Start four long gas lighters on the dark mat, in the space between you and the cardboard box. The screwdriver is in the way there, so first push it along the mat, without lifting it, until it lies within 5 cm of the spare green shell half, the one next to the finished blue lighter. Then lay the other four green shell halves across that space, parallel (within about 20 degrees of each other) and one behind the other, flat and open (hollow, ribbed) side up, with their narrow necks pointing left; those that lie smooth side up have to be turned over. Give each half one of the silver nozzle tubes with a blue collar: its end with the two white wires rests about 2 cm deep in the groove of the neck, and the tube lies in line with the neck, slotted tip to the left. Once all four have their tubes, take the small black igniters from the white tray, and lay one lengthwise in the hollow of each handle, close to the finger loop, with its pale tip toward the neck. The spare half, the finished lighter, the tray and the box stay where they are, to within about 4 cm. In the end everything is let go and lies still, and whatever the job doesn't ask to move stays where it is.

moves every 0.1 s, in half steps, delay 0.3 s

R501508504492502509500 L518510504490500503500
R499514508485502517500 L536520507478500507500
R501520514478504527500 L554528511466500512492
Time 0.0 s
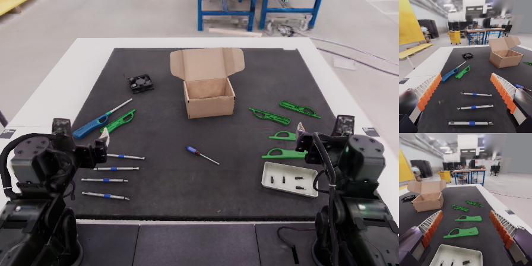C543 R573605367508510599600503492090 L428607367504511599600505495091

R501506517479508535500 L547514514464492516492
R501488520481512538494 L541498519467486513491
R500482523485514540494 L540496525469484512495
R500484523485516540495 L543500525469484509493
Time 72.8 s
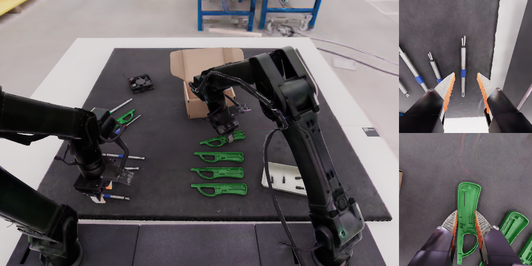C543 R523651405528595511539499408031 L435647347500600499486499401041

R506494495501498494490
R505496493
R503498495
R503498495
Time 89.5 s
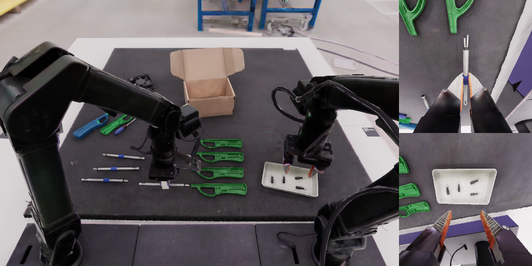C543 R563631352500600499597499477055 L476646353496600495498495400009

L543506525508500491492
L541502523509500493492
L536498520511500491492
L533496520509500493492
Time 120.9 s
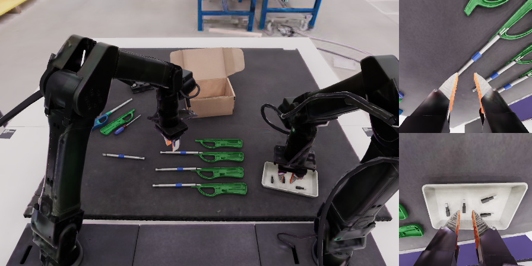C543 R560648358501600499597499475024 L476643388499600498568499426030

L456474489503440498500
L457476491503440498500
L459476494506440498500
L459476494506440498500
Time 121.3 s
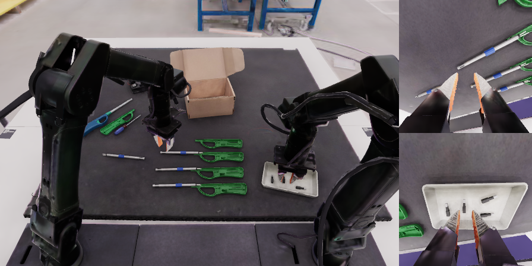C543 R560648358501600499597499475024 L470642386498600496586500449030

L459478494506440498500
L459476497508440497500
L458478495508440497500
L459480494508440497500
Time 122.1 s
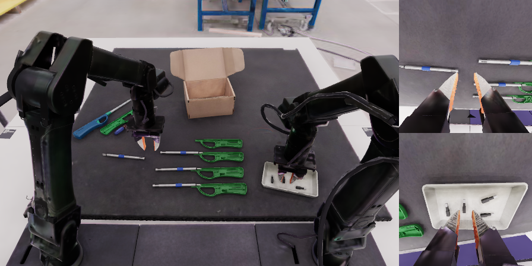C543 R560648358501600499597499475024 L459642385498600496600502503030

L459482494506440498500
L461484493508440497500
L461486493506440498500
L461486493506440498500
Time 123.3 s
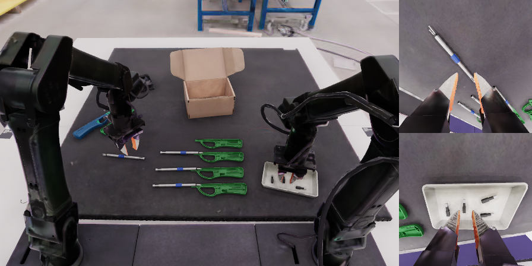C543 R560648358501600499597499475024 L443644384499600496563504578030

L473504495507442499500
L478508497506444498500
L482504496506456498500
L486506496504466499500
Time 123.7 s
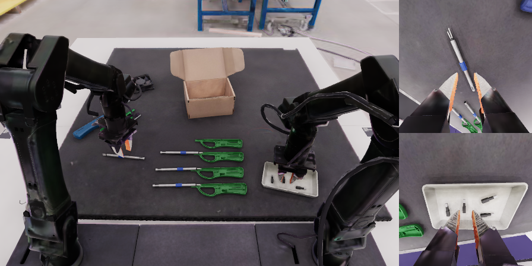C543 R560648358501600499597499475024 L439647384499600496539504592030

L491510492502472499500
L491514492500476500500
L490518490499484498500
L490522487497490500500
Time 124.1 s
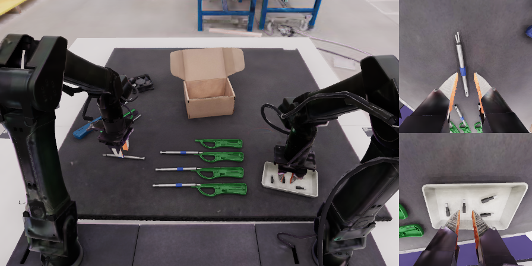C543 R560648358501600499597499475024 L438648386500600499521501598030

L490526485494494499500
L491522482494494499500
L491516482494496499500
L491512482494496499500
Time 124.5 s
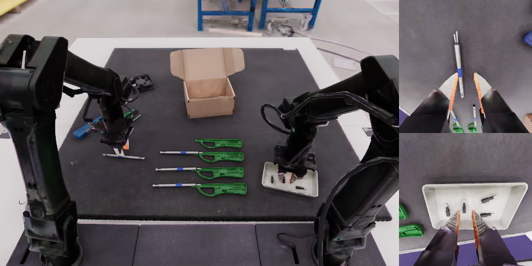C543 R560648358501600499597499475024 L438649387500600501516499599030

L489510480
L489510480
L489510480
L492508483
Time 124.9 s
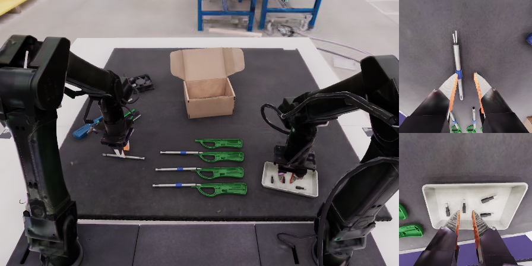C543 R560648358501600499597499475024 L438650387500600501515499599030

L497504490
L499500496
hold
hold
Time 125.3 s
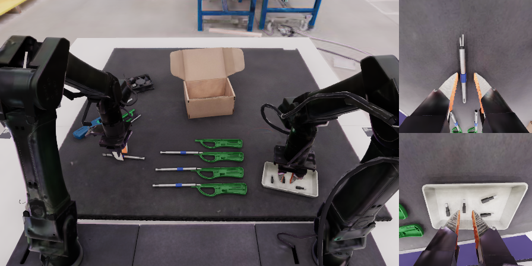C543 R560648358501600499597499475024 L437651385500600499514501599030

L500500497500500500470
L500500497500500500470
L500498500500500500489
L500498500500500500492
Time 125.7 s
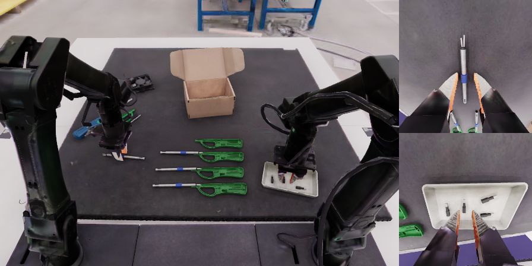C543 R560648358501600499597499475024 L437651385500600498514502599011

L500498500500500500492
L500498500500500500492
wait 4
L501478502
L504458505
L504446505500514500492
L507436509503528500492
L514436512504544499492
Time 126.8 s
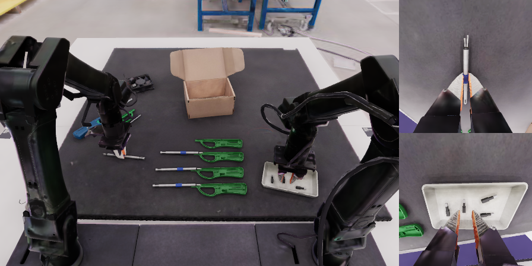C543 R560648358501600499597499475024 L437651384500600497514503599009

L520440509506554498492
L526450510504560499492
L533454510504564499492
L537458514504566499492
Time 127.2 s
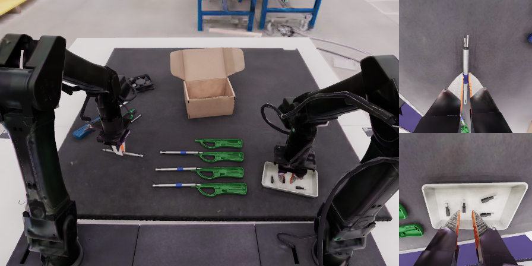C543 R560648358501600499597499475024 L437646385500600497526503597009

L538460516506566498492
L535466515504566499492
L537470514504566499492
L537474514504566499492
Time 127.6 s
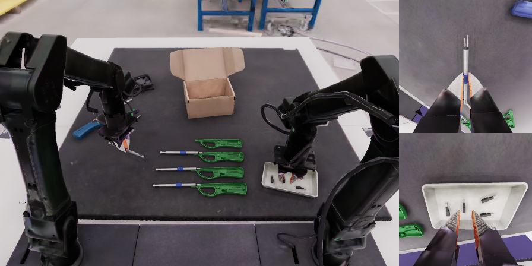C543 R560648358501600499597499475024 L441643386499600497552503586009

L537478514502566499492
L537482514502566499492
L538486516500566500492
L539492510498566501492
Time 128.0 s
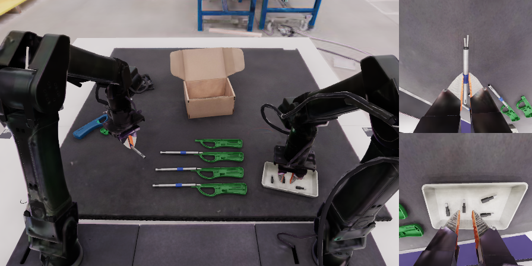C543 R560648358501600499597499475024 L446641387500600499574501568009

L539496510498566501492
L537496509498566501492
L537494511498566501492
L538494513498566501492
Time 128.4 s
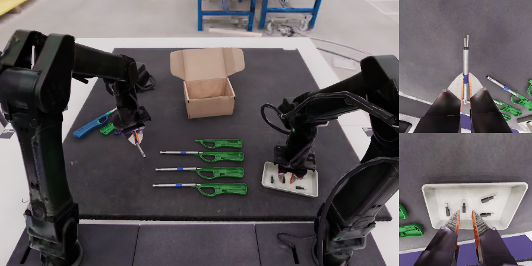C543 R560648358501600499597499475024 L451639389500600499590500544009

L538496513498566501492
L537496511498566501492
L537498511498566501492
L539498510500566500492
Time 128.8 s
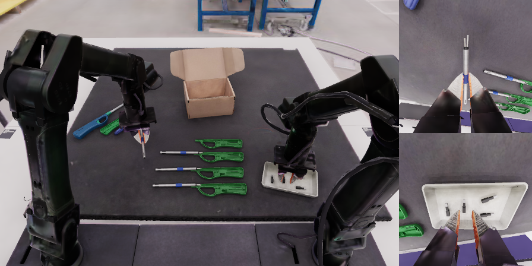C543 R560648358501600499597499475024 L456639390500600499599500517009

L539498510500566500492
L539498510500566500492
L540498512500566500492
L541498513498566501492
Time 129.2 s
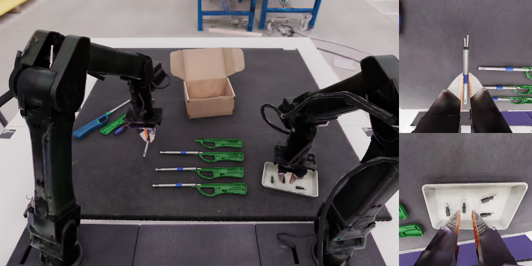C543 R560648358501600499597499475024 L460639391500600499599500488009

L540500512498566501492
L540500512498566501492
L537502509498566501492
L537502509498566501492
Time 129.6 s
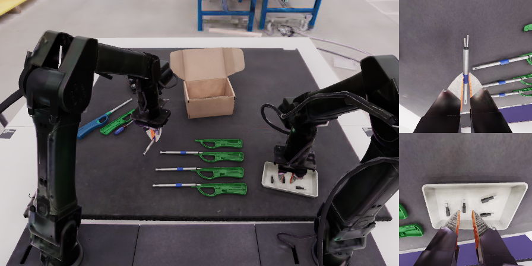C543 R560648358501600499597499475023 L465639393500600499592500461009

L540502509500566500492
L540504509500566500492
L539504510500566500492
L539506510498566501492
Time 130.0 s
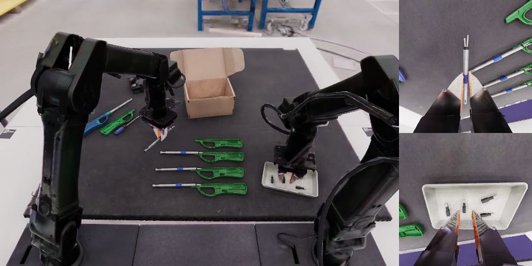C543 R560648358501600499597499475023 L470640395500600499577500436009

L539506510498566501492
L539508510498568501492
L537510509498568501492
L536512510498568501492
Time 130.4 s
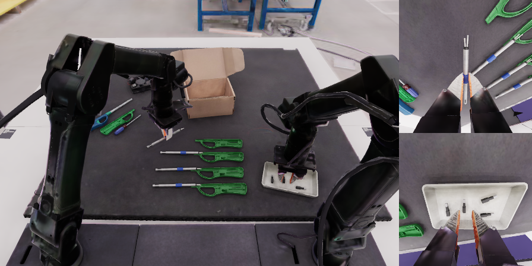C543 R560648358501600499597499475023 L474641396500600499556500417009

L535514508498566501492
L533516510498566501492
L532516508498564501492
L526512507498550501492
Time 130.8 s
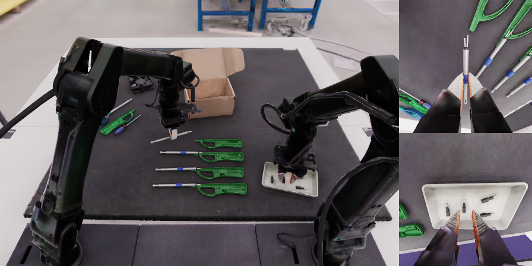C543 R560648358501600499597499475023 L478643398500600499530499405009

L522512505498536501492
L522512505500526500492
L522514505498520501492
L523516507500518500492
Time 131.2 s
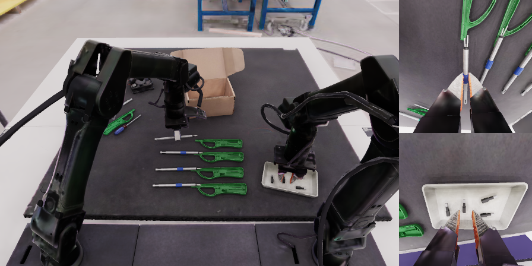C543 R560648358501600499597499475023 L481645399500600499509499400009

L525514509500516500492
L521510504500514500492
L519506505500512500492
L518504504500510500492
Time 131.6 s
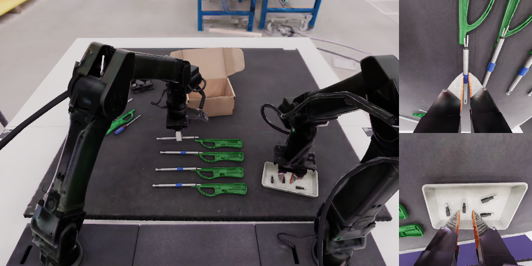C543 R560648358501600499597499475023 L482647400499600498503498400009

L517502505500510500492
L516504500500510500492
L514504499500508500492
L510504497498508501492
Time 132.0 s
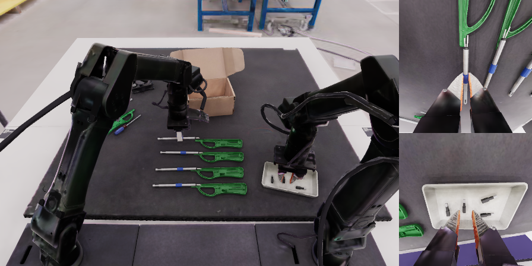C543 R560648358501600499597499475023 L483647401500600499502499400009

L507502499
hold
hold
hold
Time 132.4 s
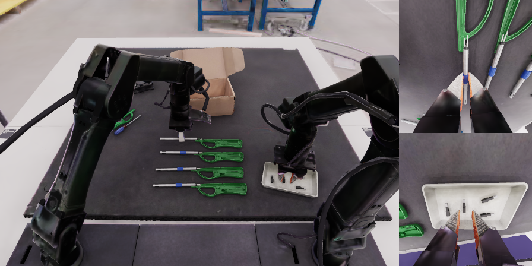C543 R560648358501600499597499475023 L485648401500600499498499400009

hold
hold
hold
L501504504
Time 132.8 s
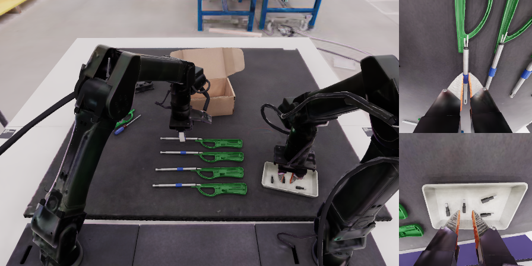C543 R560648358501600499597499475023 L485648401499600498497498400009

L503508508
L505510509
L506512508500502500492
L506512508
L505508506
L504504505
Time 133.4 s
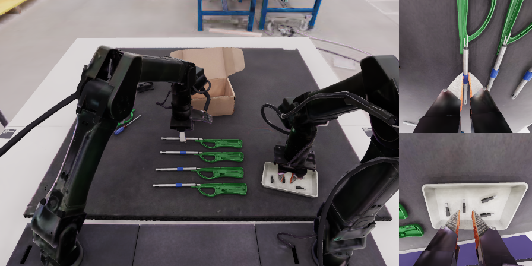C543 R560648358501600499597499475023 L485649402499600498497498400009

hold
hold
hold
hold
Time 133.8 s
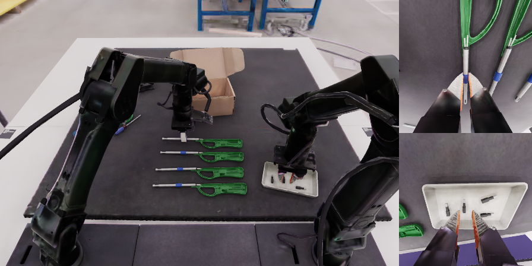C543 R560648358501600499597499475023 L486650403499600499497499400009

hold
R498510504 L500502500500500500522
R498518507500502500500 L500502500500500500522
R496524511 L500500500500500500516
R495522517504504502500
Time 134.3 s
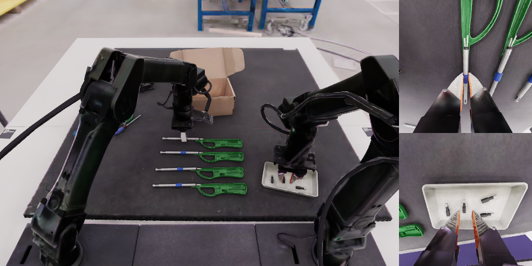C543 R560648358501600499597499475023 L486650403499600498496498400013

R495514519507504502500
R496508518507504502500
R498504514507504502500 L501480502
R497504512506504501500 L500460503
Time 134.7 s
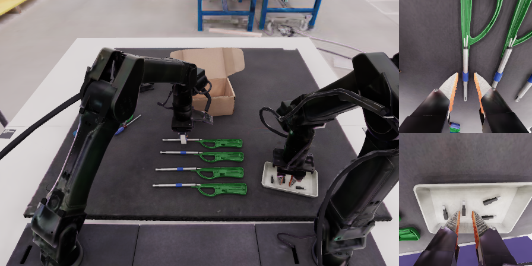C543 R560651358501600496597498475023 L486650403499600498496498400030

R499504511506504501500 L484446492502498499500
R499504511506504501500 L465440479500494500500
R499504508 L440442466500490500500
R498502504 L427430463504488499500
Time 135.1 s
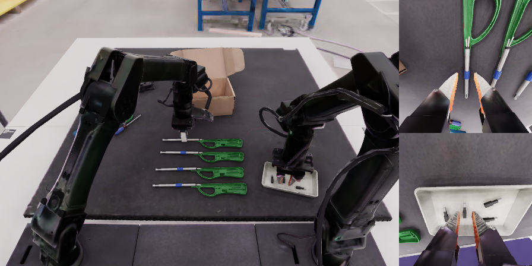C543 R560651359501600497597498475023 L487647403500600499496499400030

L417430469508486497505
R500502497 L417440476511486494505
R501502494 L421452481511488494500
R501502494 L424458481513488494500
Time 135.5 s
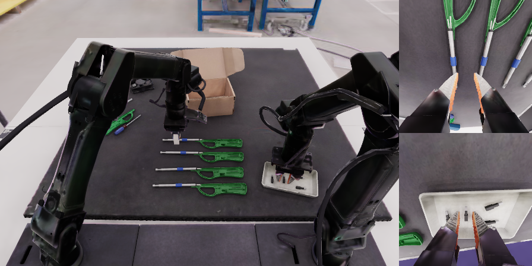C543 R560651361500600499596499473023 L477643395497600494500494400032

R501502494 L427460482513488494500
R501502494 L425458480515488493500
R501502494 L427458482515490493500
R501502494 L429460482515490493500
